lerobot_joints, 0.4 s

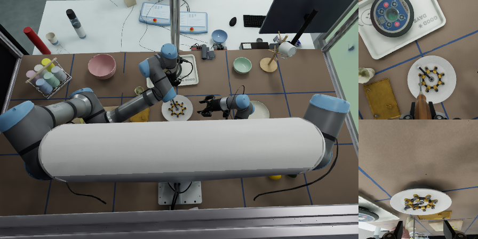R joints 35 -74 92 -15 112 191, 436 -145 142, 21 73 -65, -96 27 0, 69. L joints -43 -152 -93 -63 -119 -34, 514 38 292, -1 1 -100, -39 -92 0, 25. Camera -165 23 1438, 37 -2 -93, -4 -100 1
{"right_j1.pos": 34.7, "right_j2.pos": -73.8, "right_j3.pos": 91.8, "right_j4.pos": -15.3, "right_j5.pos": 111.7, "right_j6.pos": 191.2, "right_grip.pos": 79, "left_j1.pos": -43.2, "left_j2.pos": -151.6, "left_j3.pos": -92.7, "left_j4.pos": -62.9, "left_j5.pos": -118.8, "left_j6.pos": -34.2, "left_grip.pos": 28}

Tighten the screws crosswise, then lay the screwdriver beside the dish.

{"right_j1.pos": 34.7, "right_j2.pos": -73.8, "right_j3.pos": 91.8, "right_j4.pos": -15.3, "right_j5.pos": 111.7, "right_j6.pos": 191.2, "right_grip.pos": 79, "left_j1.pos": -43.3, "left_j2.pos": -151.7, "left_j3.pos": -93.0, "left_j4.pos": -63.0, "left_j5.pos": -118.5, "left_j6.pos": -34.6, "left_grip.pos": 0}
